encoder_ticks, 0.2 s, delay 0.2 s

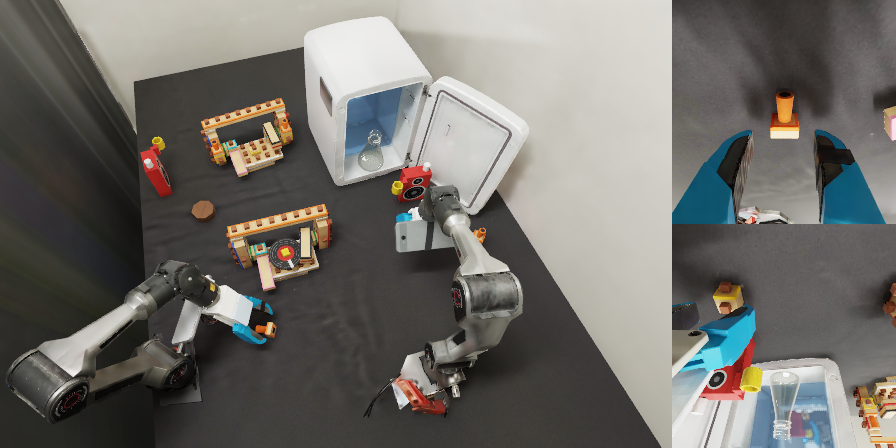R joints -14 88 -61 -1 48 -41, 391 -298 58, 34 1 -94, -4 100 0, 57. L joints 41 63 -33 -24 59 34, 99 112 57, -6 -37 -93, 99 -17 0, 55. Camera -191 -45 1030, 51 -3 -86, -3 -100 1
1888,3054,1351,2036,2593,1581,57,2514,2761,1675,1777,2716,2434,55

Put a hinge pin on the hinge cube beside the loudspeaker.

1890,3083,1384,2035,2532,1583,57,2516,2792,1724,1753,2645,2475,56
